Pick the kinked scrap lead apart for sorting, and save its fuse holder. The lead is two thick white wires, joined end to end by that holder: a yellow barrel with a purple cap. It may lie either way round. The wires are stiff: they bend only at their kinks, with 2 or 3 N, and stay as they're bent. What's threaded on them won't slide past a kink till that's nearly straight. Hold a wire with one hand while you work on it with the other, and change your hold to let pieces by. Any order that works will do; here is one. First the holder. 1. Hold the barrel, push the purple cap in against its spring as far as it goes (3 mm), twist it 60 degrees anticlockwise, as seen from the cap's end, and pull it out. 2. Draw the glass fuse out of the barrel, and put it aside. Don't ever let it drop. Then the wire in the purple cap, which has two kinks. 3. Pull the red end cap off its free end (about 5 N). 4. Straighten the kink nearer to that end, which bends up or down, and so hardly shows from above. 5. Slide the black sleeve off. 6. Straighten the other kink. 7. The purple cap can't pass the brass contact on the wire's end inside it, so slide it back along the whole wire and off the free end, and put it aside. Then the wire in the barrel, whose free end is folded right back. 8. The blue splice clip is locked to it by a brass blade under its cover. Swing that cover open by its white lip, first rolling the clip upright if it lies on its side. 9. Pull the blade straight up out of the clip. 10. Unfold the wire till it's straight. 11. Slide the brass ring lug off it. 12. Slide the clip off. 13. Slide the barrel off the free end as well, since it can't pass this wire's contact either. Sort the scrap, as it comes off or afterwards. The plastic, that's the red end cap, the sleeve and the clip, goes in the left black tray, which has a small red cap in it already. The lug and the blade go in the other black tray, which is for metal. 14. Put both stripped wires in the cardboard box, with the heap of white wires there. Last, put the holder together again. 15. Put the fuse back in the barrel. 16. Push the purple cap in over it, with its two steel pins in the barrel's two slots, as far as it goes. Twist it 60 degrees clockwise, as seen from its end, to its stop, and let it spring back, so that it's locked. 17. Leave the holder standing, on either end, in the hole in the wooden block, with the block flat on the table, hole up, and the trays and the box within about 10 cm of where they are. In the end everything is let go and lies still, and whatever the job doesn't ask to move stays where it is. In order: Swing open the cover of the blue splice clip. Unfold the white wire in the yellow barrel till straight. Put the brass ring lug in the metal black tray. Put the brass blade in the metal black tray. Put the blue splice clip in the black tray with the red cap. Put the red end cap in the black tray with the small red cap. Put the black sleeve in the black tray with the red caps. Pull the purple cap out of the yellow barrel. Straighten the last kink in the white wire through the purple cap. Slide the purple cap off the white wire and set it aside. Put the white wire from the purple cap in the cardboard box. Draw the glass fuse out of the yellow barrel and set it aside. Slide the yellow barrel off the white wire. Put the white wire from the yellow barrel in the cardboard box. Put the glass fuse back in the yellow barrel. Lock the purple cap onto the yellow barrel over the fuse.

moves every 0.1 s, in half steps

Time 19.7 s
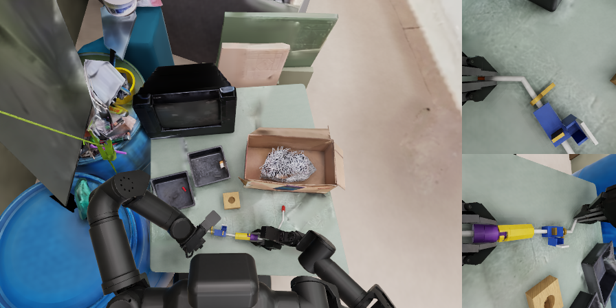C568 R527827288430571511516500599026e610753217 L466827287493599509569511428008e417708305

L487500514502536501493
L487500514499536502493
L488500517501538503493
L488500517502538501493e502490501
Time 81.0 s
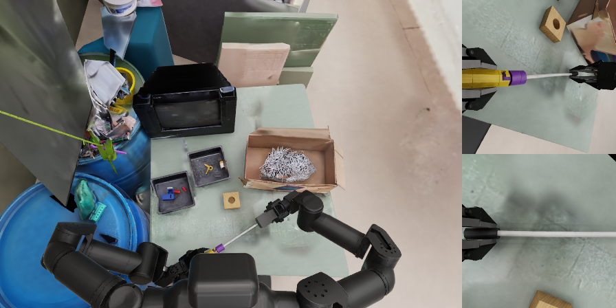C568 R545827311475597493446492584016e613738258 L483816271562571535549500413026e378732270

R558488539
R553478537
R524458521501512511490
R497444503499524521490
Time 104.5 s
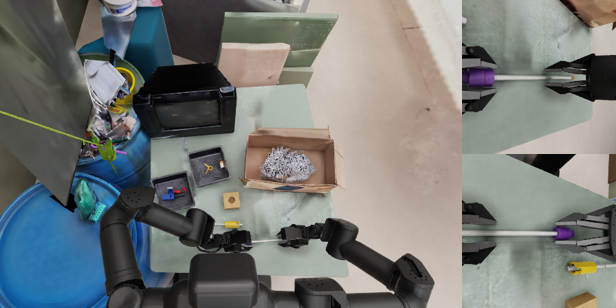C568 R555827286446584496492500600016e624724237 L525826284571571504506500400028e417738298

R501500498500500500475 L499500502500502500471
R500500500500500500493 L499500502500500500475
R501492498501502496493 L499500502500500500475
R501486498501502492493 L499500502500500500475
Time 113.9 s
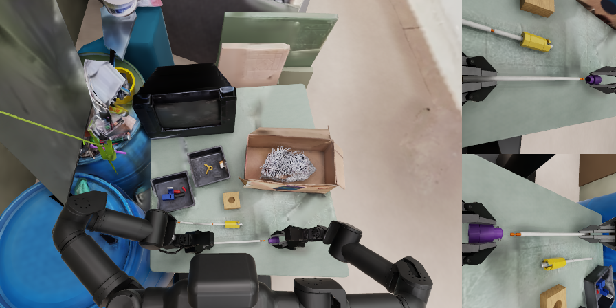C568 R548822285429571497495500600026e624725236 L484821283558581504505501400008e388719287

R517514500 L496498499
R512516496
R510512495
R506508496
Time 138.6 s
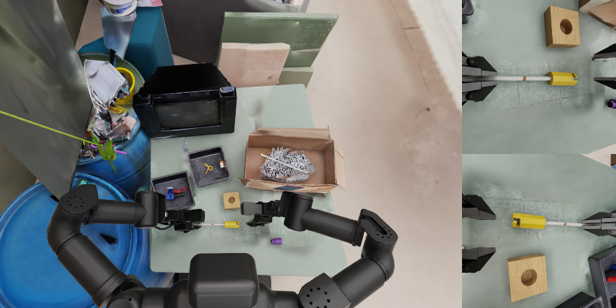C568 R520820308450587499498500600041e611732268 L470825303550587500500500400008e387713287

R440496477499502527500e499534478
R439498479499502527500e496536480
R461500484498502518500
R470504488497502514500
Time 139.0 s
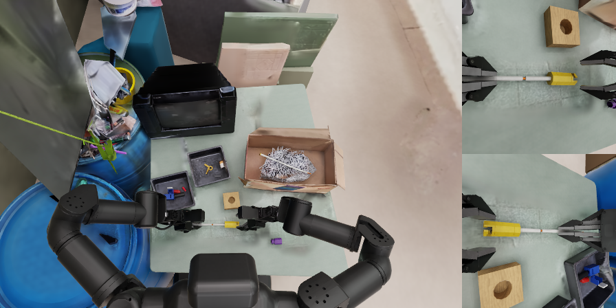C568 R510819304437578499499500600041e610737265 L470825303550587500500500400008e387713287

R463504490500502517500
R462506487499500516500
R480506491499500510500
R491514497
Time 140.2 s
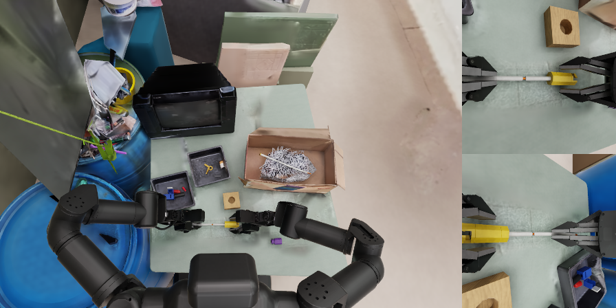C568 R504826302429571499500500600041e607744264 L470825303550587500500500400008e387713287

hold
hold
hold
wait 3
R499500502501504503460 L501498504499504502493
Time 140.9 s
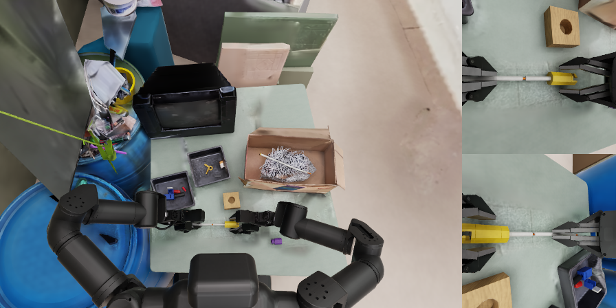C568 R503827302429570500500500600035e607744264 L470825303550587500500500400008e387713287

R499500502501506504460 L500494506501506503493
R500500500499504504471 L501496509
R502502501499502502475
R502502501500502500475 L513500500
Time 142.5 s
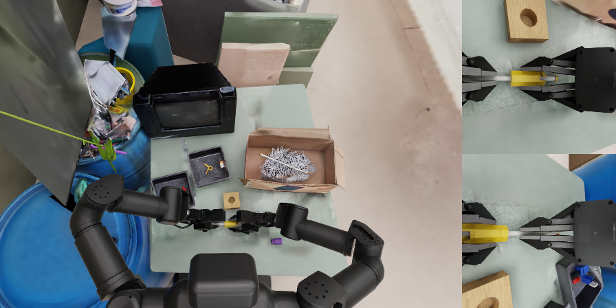C568 R503826302427569502502500600026e607744263 L490824303549587499498501400008e402716298

L515502499
L515502499
L513502498
L513502498
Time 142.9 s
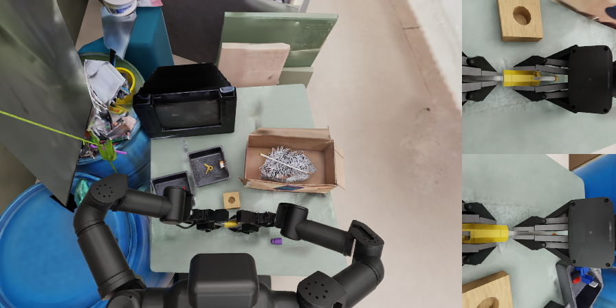C568 R503826302427569502502500600026e607744263 L492824303549587499498501400008e404717299

L513502500
L507502498
L503502499
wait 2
R503502499500500500514
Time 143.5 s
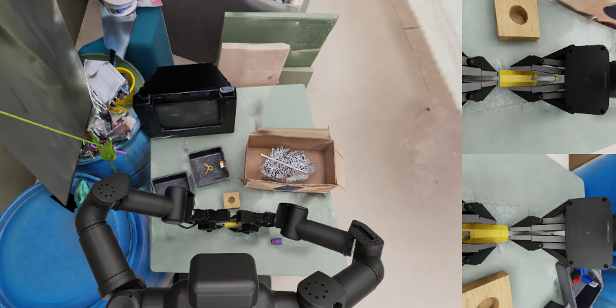C568 R503826302427569502502500600026e607744263 L494824303549587499498501400008e405717299

R503502499500500500511
R500500500500500500509
R496498501
R497498501
R497498501
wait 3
R519498500500498494500
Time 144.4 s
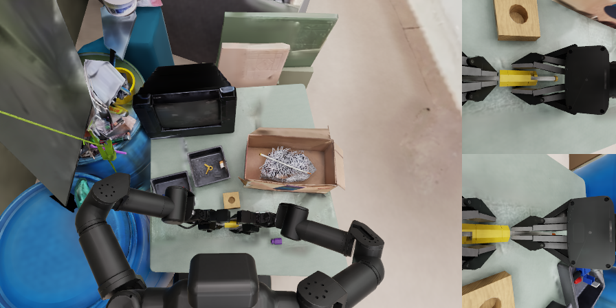C568 R504827302428569501502500600035e608744263 L494825303549587499498500400008e405717299

R534500499500498487500
R537500502500500487500
R522498499500500494500
R519498500500500494500
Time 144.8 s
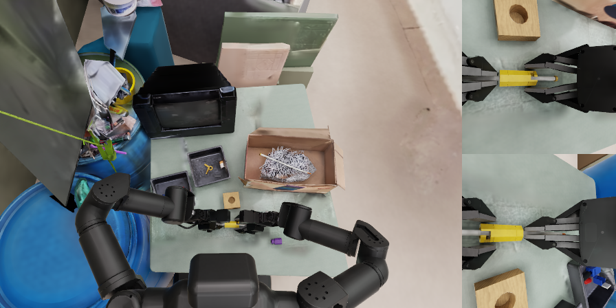C568 R510827302433574501502500600035e609741263 L494825303549587499498500400008e405717299

R520500498500500494500
R519498500500500494500
R517498500
R515498501499500496500
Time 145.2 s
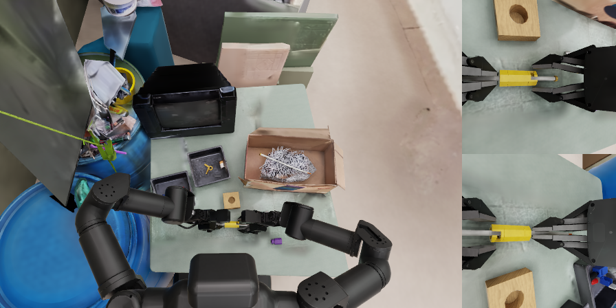C568 R513827302436577501502500600035e611740262 L494825303549587499498500400008e405717299

R515500499500500494500
R515498499
R511498499
R504498499
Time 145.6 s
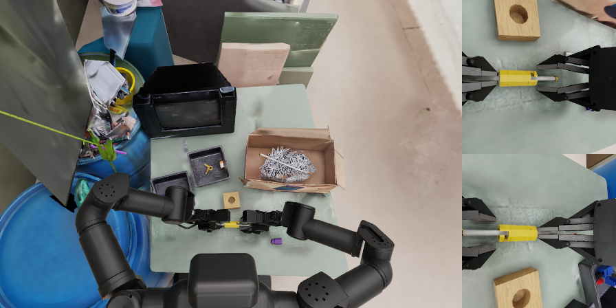C568 R516827302438578501502500600035e611739262 L494825303549587499498500400008e405717299

hold
hold
hold
R501496498499500496465 L500500500498500499535
R499496497501500492465 L500500500498500499535
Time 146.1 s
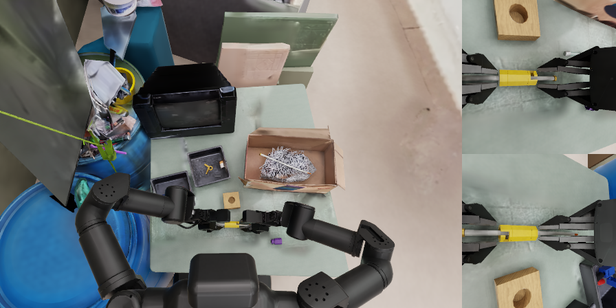C568 R516827302440580501502500600016e611738262 L494825303549587499497500400023e405717299

R498496499500500494476 L499500502500500500527
R497498501501500498493 L500500500500500500509
R498500499500500500493 L519502500500500487500
R498500499500500500493 L534504499499500478500
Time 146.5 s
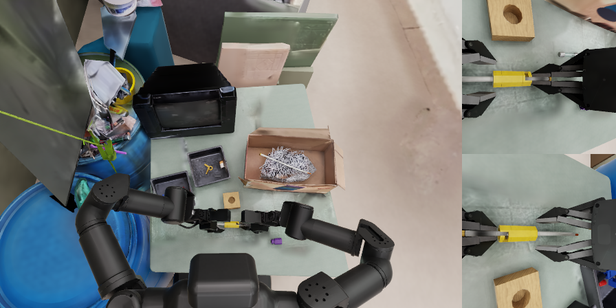C568 R516827302441581501502500600008e611738262 L497824303554584499497500400041e405719299

L530510498499498478500
L517506500500500487500
L513506500499500491500
L516502501499500489500
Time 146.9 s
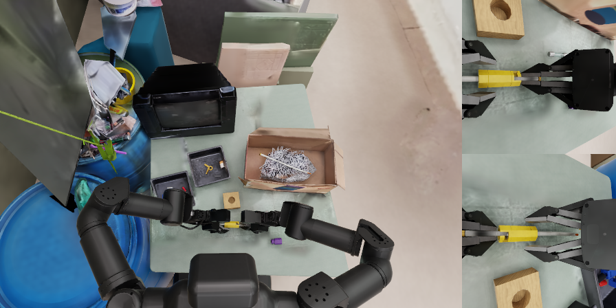C568 R516827302441581501502500600008e611738263 L501825303562578499497500400041e404724298

L515504499499500489500
L513504500499500491500
L512504502499500491500
L512502502501500492500
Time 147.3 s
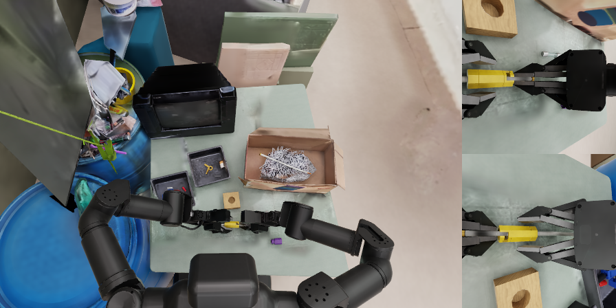C568 R516827302441581501502500600008e611738263 L504826303568574498497500400041e404727297

L511502499501500492500
L510502501500498494500
L504502501
hold
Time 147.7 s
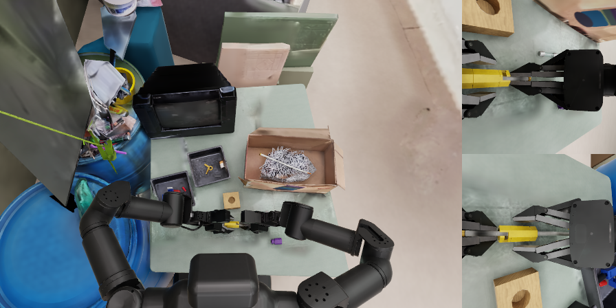C568 R516827302441581501502500600008e611738263 L506826303570571499498500400041e404729296

hold
hold
L500500500501500498460
L500500500501498498460
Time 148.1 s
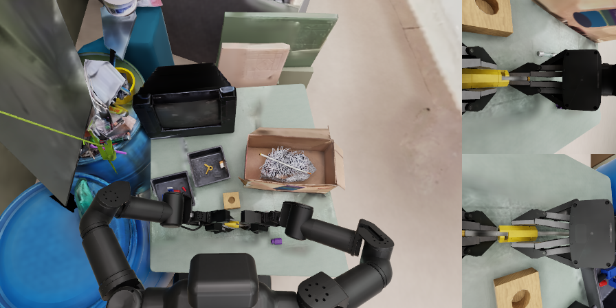C568 R516827302441581501502500600008e611738262 L506826303571571499498500400028e404729296

L497502501500498500471
L497502501500500500474
R530492500 L498496499500500500474
R559486499 L498488499500500500474
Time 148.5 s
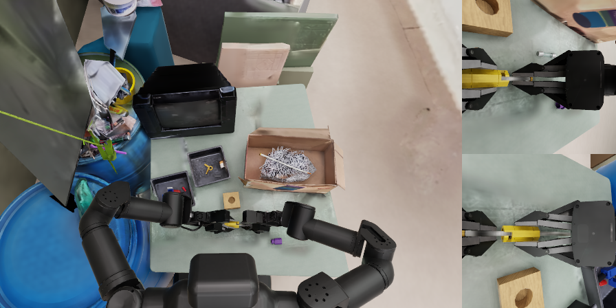C568 R519826302441581501502500600008e613737261 L506825303571571499499500400026e403729296

R565488501 L497486501
R563486501 L500484500
R568486498 L503482499
R568488500 L502484501
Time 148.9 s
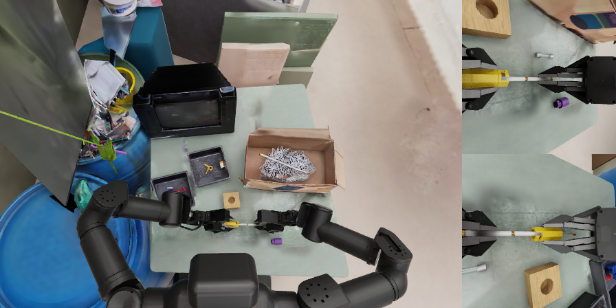C568 R532823301441580501502500600008e619730254 L505823303571571499499500400026e402727296

R567492502 L502486501
R573492502 L502488501
R568496500 L502490501
R568500500 L503492499
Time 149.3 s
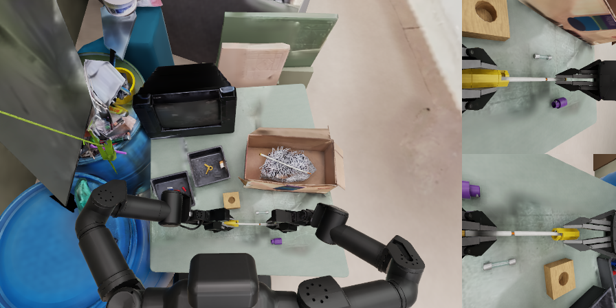C568 R545821301440580501501500600008e622725248 L505821303570571499499500400026e402726296

R572502499 L503496497
R570506501 L503496499
R568504498
R573502497
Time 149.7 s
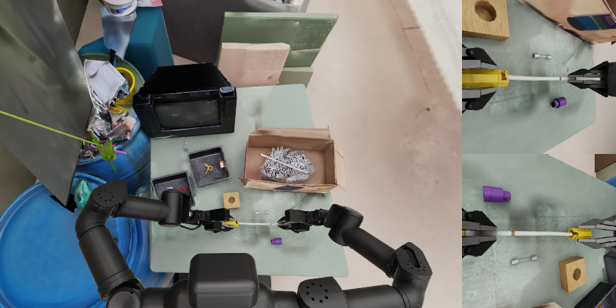C568 R558821301440580501501500600008e624722244 L505821303571571499499500400026e402726296

R570504499
R554488514
R545468530
R543454548502502501493
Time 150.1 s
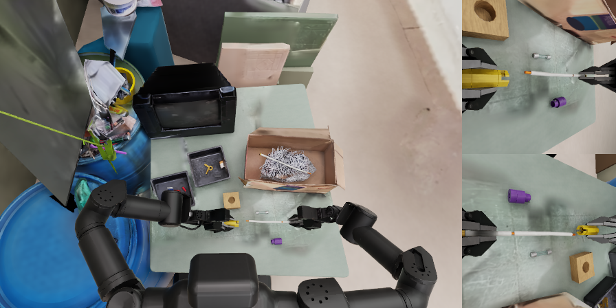C568 R568817305440580500502501600008e624720242 L506821303571571499499500400026e402726296

R541452552503504503493
R539454552
R538454549504504501493
R536452550
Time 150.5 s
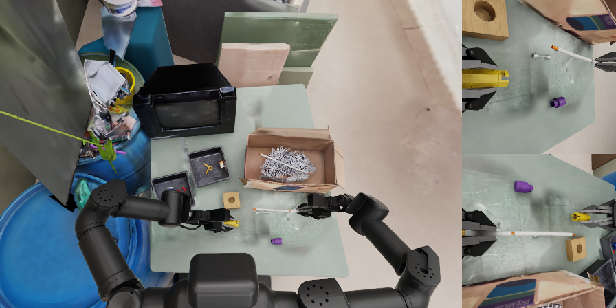C568 R575808314439579502504500600008e624718243 L506821303571571499499500400026e402726296

R538452551503502503493
R537450553502504505493 L512500502488496498490
R536450550 L527498503477490494490
R522468533 L520500505485494495490
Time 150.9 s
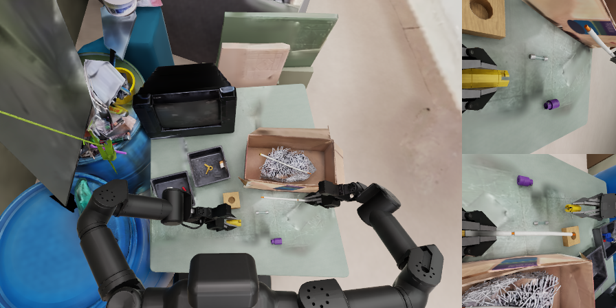C568 R581799323437578504505500600008e624718245 L508820303573569496503491400026e403727296

R520468534504502501493e498510506 L518502502482494496490
R527460539503502503493e497512509 L527502503474490495490
R523472531 L522500503484494497490
R522474533501504503493 L520500503485494495490
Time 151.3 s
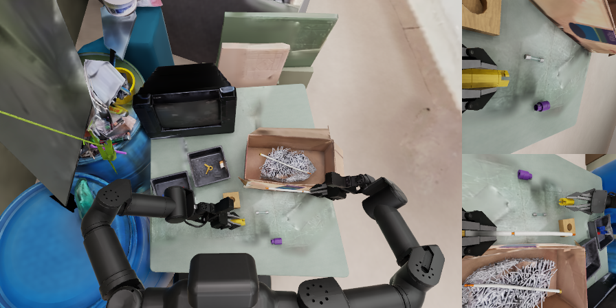C568 R585793329436577505507498600008e623719247 L513820304575565491508477403026e406730297

R525468544501502504493 L527500503475490493490
R519472538 L518502502484494497490
R513482542503504503493 L520502503484494497490
R517486556502504507493 L527502503474490495490
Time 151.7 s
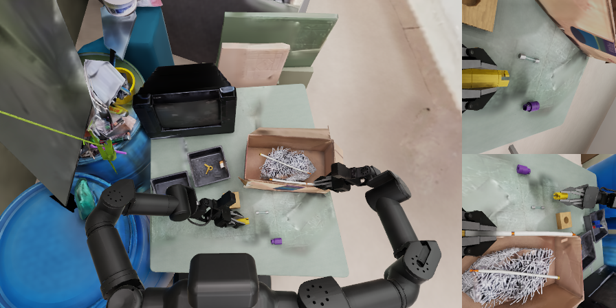C568 R589789337434575507508498600008e621722253 L517819305578561486513462408026e408732297

R508500570506506508493 L532502505470490494490
R498520567506508508493 L532500505473490493490
R485538556504506508493 L518502502484494497490
R481548549502504507493 L505504498
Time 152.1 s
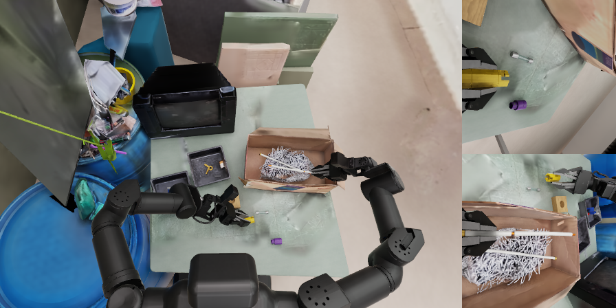C568 R587793350430570512512496599008e615729263 L522819305581555482516449416026e412736297

R488534528
R488536521501504503493
R486548529501504503493
R483540519
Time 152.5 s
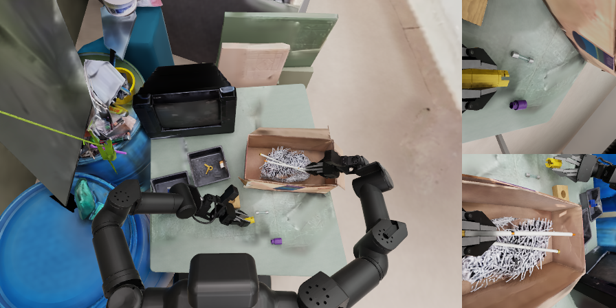C568 R583801356428568514514495599008e608735271 L522819305581555482516449416026e412736298

R484536509
R491540508502502501493
R483544507
R490528503
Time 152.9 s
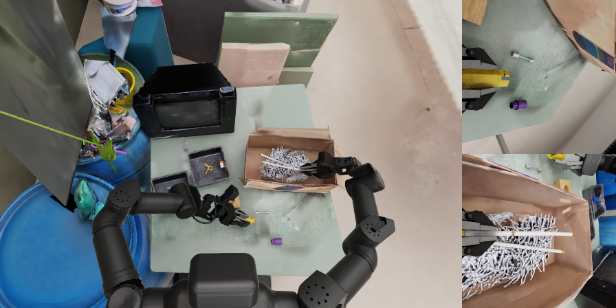C568 R580808357428568514515495599008e602739275 L522819305581556481516449416026e412736298

R495522502
R495522502
R491522501
R494516500
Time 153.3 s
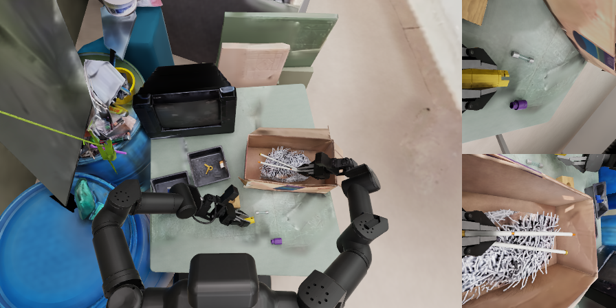C568 R578812358428568515515495599008e598742277 L522819305581556481516449416026e412736298

R498514499
R498514499
R496514499
R496512499
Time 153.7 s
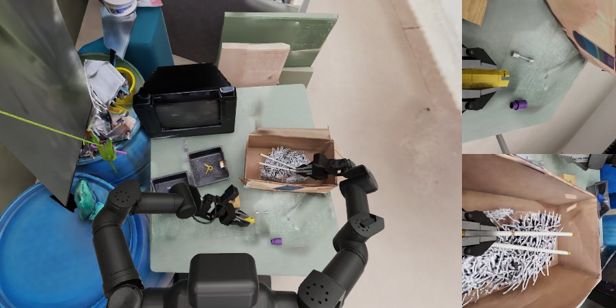C568 R577814358428567515515494599008e596743278 L522819305581556481516449416026e412736298

R498512499
R501510496
R506508496
R506506496
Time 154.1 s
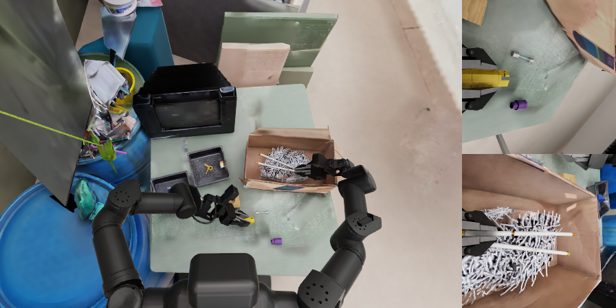C568 R576815359427567515515494599008e594744279 L522819305581556481516449416026e412736298

R506506496
R508506496
R508506496
R506504496
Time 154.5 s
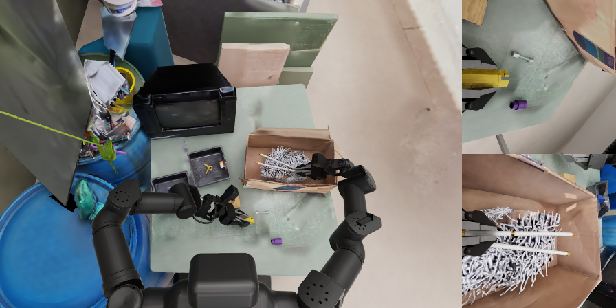C568 R576815359427567515515494599008e594744279 L522819305581556481516449416026e412736298

R506504496
R506504496e496506499
R505504498
R504502499
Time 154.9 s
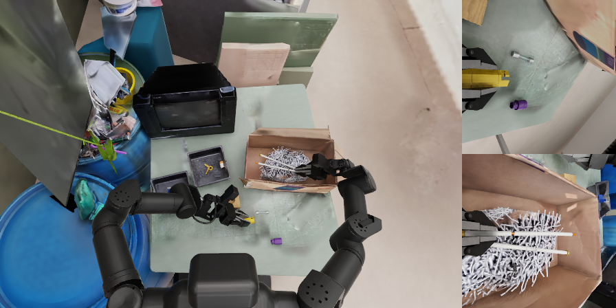C568 R577815359428567515515494599008e594744278 L522819305581556481516449416026e412736298

R503504497
R503504497
R503504497
R503504497
R503504497
R503504497
R503504497
R503504497
R503504497498500499519
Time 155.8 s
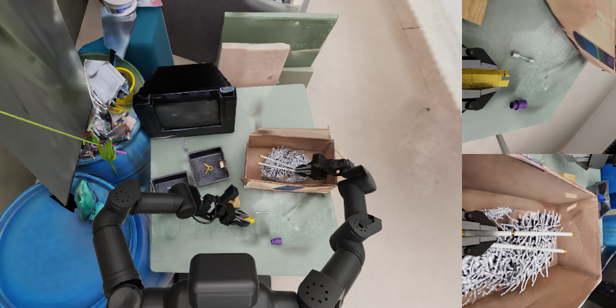C568 R577815359427567515515494599009e594744278 L522819305581556481516449416026e412736298

R503504497498500499519
R503504497498502499515
R503504497
R503504497e497502501
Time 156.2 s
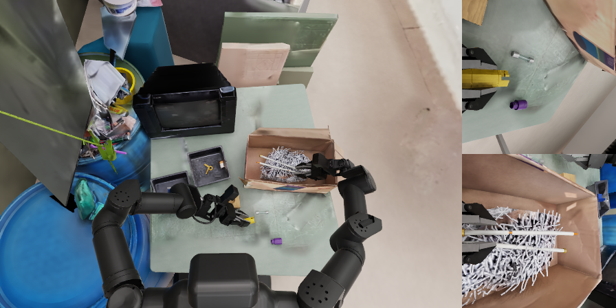C568 R577815359427567515515494599024e595744278 L522819305581556481516449416026e412736298

R503504497
R503504497
R497478501493496496500
R489450507488490492500
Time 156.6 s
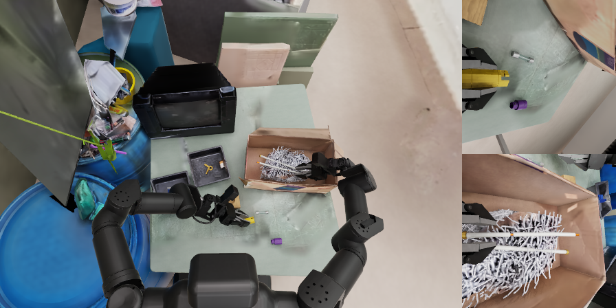C568 R577813358429569511514499599024e596742278 L522819305581556481516449416026e412736298

R478426509492486493500
R467422504492484493500
R466434482490484492500
R458438473490484492500
